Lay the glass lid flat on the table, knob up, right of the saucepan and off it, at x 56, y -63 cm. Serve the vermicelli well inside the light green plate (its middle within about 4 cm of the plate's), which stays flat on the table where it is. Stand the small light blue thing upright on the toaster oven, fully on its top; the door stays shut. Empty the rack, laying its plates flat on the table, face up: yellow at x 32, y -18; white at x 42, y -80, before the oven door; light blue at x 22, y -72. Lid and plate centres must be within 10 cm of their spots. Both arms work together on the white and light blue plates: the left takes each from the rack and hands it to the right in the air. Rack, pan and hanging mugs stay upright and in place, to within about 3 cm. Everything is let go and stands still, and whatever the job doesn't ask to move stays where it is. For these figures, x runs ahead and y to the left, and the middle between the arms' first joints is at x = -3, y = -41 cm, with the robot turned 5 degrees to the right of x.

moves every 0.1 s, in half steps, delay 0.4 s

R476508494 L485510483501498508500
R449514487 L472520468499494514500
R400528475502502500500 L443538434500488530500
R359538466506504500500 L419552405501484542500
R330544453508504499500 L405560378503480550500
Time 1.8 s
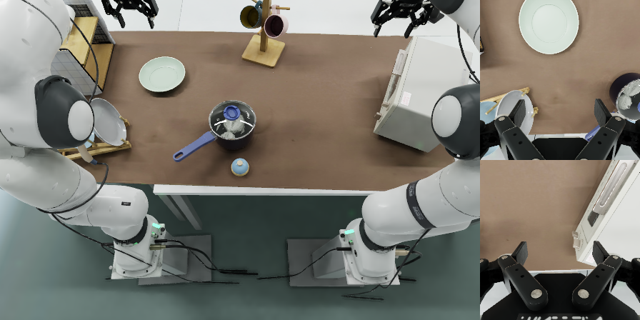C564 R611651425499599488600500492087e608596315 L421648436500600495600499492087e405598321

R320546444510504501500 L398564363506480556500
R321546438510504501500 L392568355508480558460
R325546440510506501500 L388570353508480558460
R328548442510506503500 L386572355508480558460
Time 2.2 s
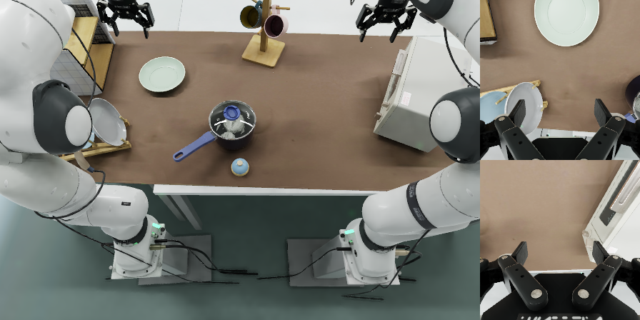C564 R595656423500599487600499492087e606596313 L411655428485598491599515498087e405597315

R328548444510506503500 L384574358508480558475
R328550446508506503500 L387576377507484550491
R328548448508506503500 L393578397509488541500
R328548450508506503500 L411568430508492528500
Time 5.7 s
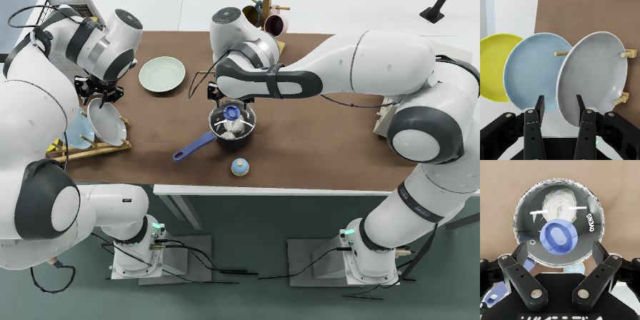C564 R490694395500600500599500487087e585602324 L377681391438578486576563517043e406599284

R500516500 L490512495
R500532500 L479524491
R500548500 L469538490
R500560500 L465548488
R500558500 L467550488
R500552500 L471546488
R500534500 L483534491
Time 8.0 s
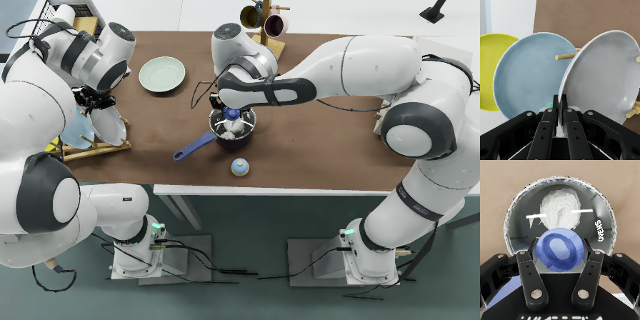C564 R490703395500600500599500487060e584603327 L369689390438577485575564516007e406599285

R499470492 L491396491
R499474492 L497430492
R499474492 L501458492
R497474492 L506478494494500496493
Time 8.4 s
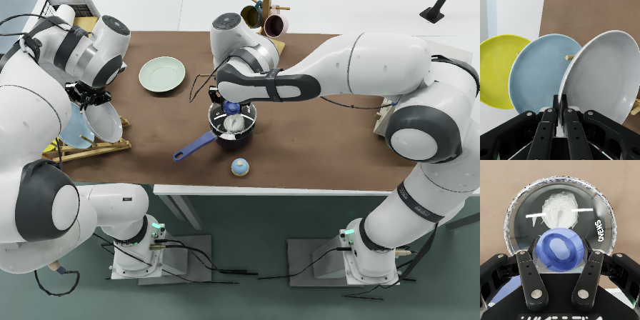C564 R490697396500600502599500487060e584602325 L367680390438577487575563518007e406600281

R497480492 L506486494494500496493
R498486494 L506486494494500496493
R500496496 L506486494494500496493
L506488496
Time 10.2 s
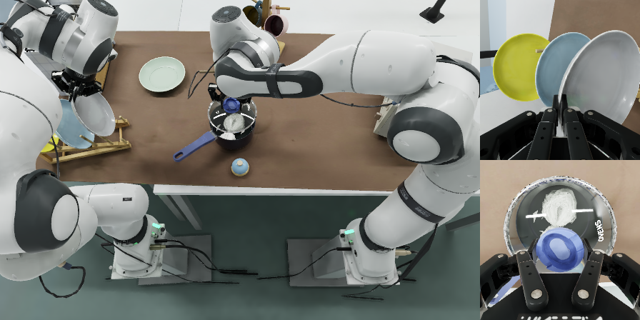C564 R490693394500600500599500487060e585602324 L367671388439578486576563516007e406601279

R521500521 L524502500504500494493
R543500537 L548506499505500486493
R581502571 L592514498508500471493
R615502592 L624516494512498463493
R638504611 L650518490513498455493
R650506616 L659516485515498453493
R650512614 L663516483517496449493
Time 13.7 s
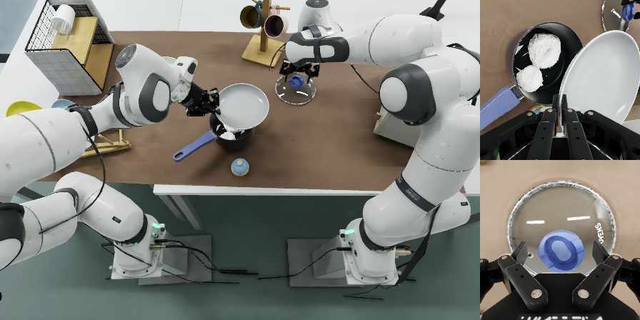C564 R556725449499600500599501488088e597611347 L480688386553584513582446520007e388602278

R502502496
R502502498
R502502498
R502502496
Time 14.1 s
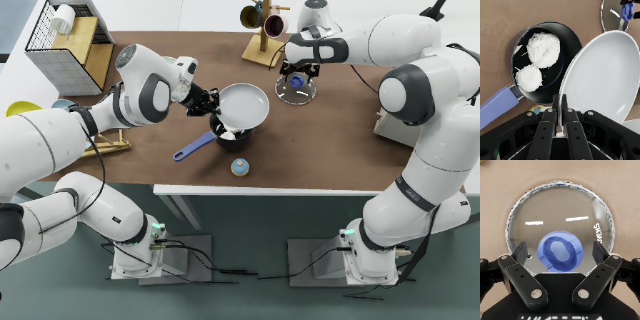C564 R556725448500600500599500487088e597611347 L480687386553584513582445519007e388602278

R502502496
hold
hold
hold
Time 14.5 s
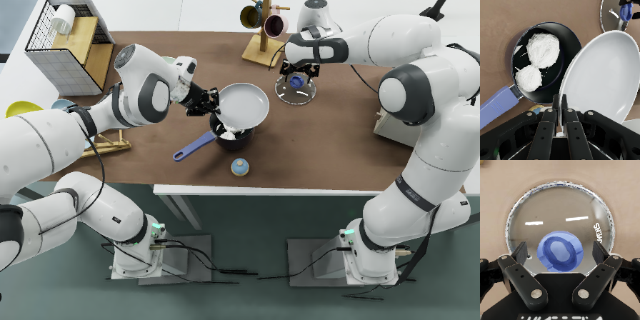C564 R556725448500600500599500487088e596611347 L480687386553584514581445519007e388603277

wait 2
R500470500
R500442500
R481396485497486508500
R464358466491472515500
R432336443486450527500
R411332424481434537500
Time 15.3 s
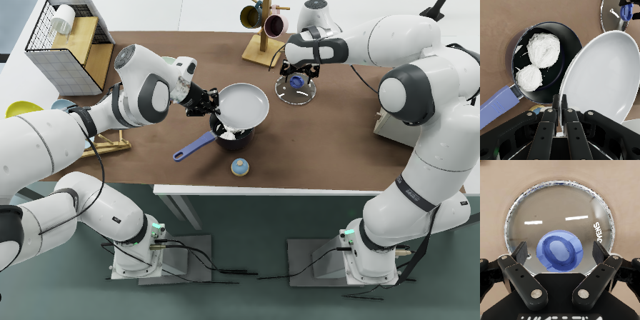C564 R556724448500600501599500487088e597610345 L480687386553584514581445519007e388603277

R400338415479424542500
R396346413479420544500
R390356413479418548460
R386360414477416550460
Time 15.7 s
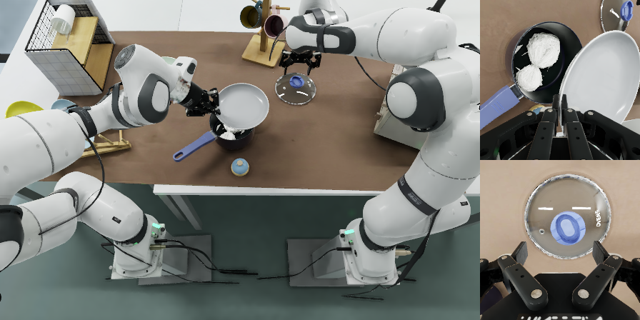C564 R549704442493600496600507504088e597606339 L480687385553584514581445519007e388603277

R386374414477414552460
R386386416475414552473
R390458419479428546487
R397526425483444537500
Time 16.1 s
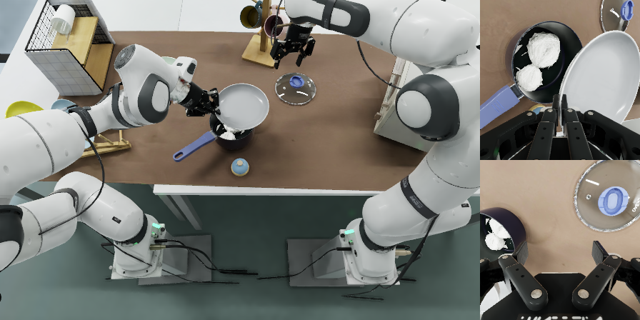C564 R535682428480596480588527539071e598603334 L480687385553584513581445519007e388603277

R418570437486464527500
R436586444489478521500
R451570459495488516500
R462550469497494514500
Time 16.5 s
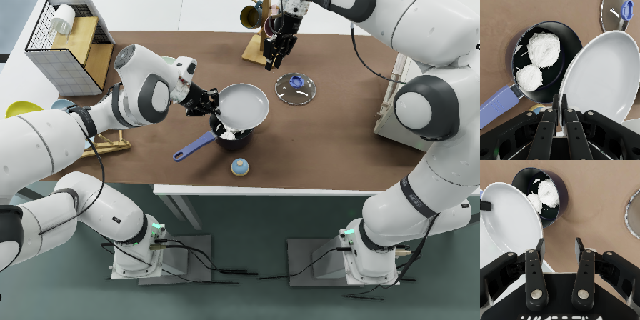C564 R520672414474589464563544564044e596604335 L480687385553584513581445519007e388603277

R470528476499496512500
R475516482499496512500
R479504487501496512500
R481496489501496512500
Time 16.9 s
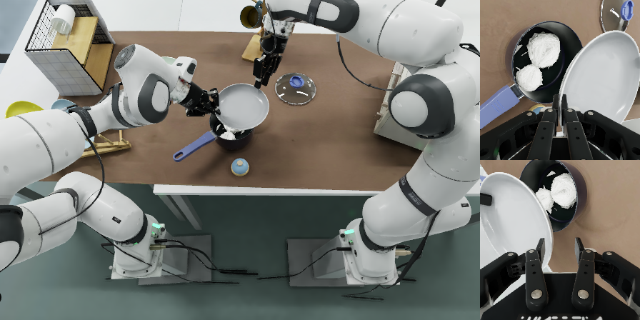C564 R514685408474587458557549566044e595606337 L480687385553584513581445519007e388603277

R481490491501496514500
R481488493501496514500
R483488493501496512460
R485488493501496512460
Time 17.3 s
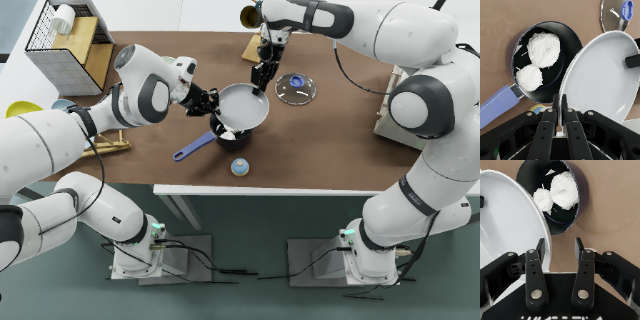C564 R513688406474587458557549566044e594606337 L480687385553584513581445519007e388603277

R489490493501496510460
R494492496500498506473
R502500502500498502487
R504502504500500500493
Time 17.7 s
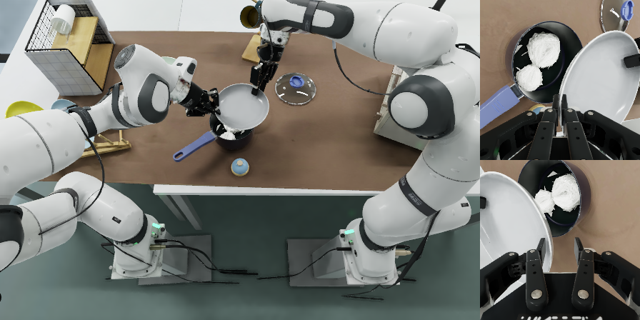C564 R511688406472586457555551566028e594605337 L480687385553584513581445519007e388603277

R504504504500500500493
R504504504500500500493
R504504504
R504502504
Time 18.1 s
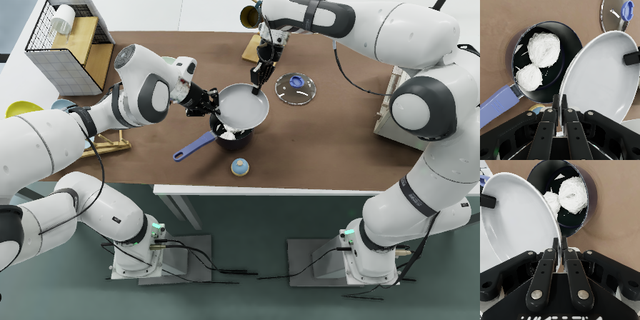C564 R510687405470585457553552567007e594605336 L480687385553584513581445520007e388603277

R504502504
R504502504
R504502504
R504502504
R504502504
R504504504
R504504504
R504504504
R504504504
R504504504
R504504504
R504504504
R504504504
R504504504
R504504504
R504504504 L500500500502500500537
R504504504 L498498498502500500537
R504504504 L498498500500500500537
R494498496498498500494 L498498498500498500524
R485494493498498500494 L484478495500498500510
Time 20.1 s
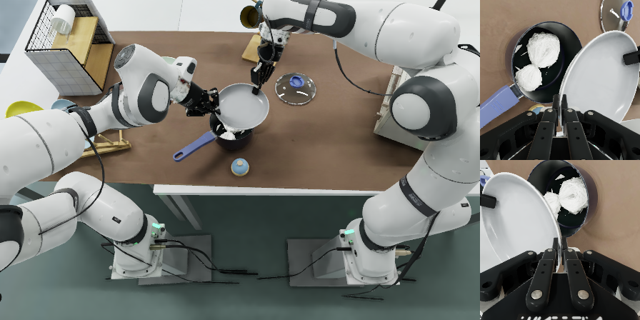C564 R510686405469585457553553567007e595605336 L480687385553584513581445520007e388603277

R483492491500498500494 L469458490
R506498500 L427432487497496508500
R533506510498498500494 L387414486497496516500
R582518526498496502494 L345428491492494533500
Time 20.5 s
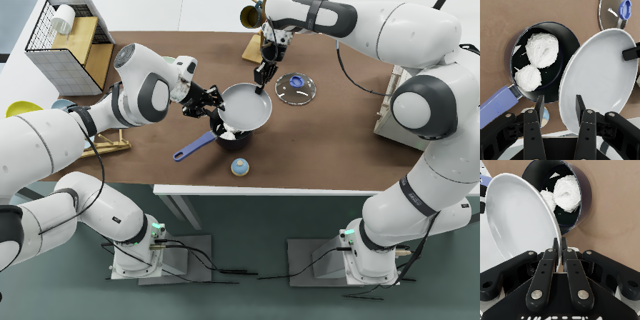C564 R513688406470585458553552567006e595605336 L480686385553583513582445518044e387603276

R625530540498494502494 L319450494491492545500
R659538543496492502494 L309474499488490555500
R673540544496492500494 L310488505486490559500
R673540540496492500494 L314494511486490561500
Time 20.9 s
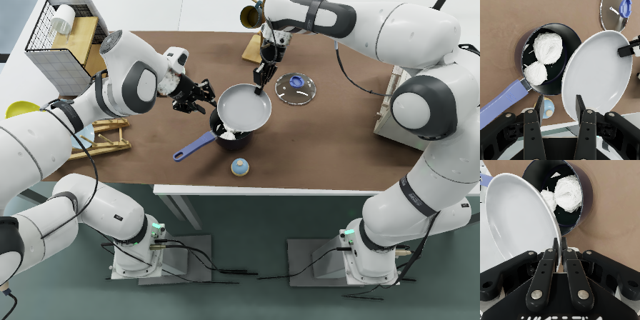C564 R514689407470586458552552568006e596605337 L468676384548587510586451516044e388606269

R667540539496490500494 L316494513486492561500
R663542537496490502494 L317494517484494563500
R661542539494490502494 L315494519484496563500
R661542541494490502494 L315496523482496563500
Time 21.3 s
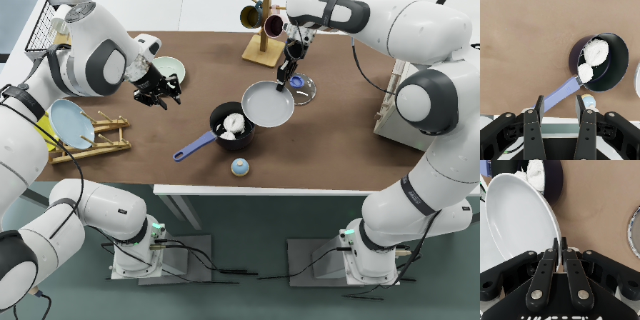C564 R539695416471586457549552570006e601605338 L439672383521598506596478519044e392609263

R661542543494490502494 L317496525482498561500
R660538549494490502494 L317494525482498561500
R660536551494490502494 L317494523482500563500
R660536555494490504494 L317492523484500563500
